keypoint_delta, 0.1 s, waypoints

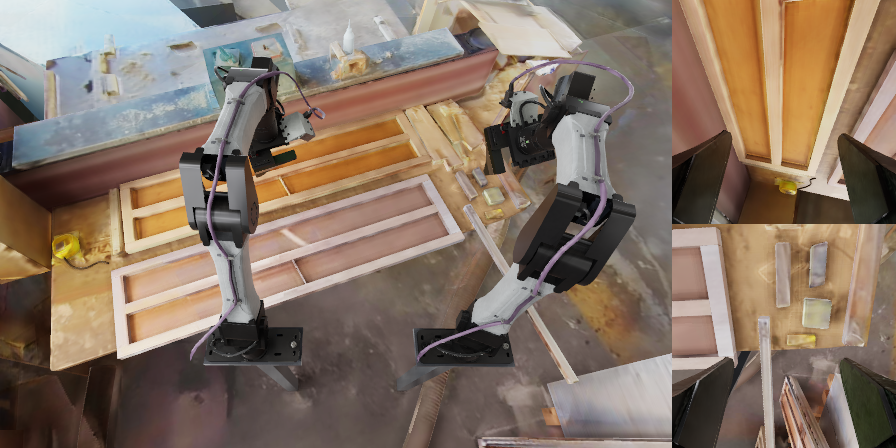R 387 675 529, -17 85 49, 95 1 30, 86. L -194 700 571, -5 98 18, 34 19 -92, 86. Camera 856, 0 88 48, 100 0 0

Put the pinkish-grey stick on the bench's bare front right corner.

R498500499499502499508500501 L500503499503499492499501500
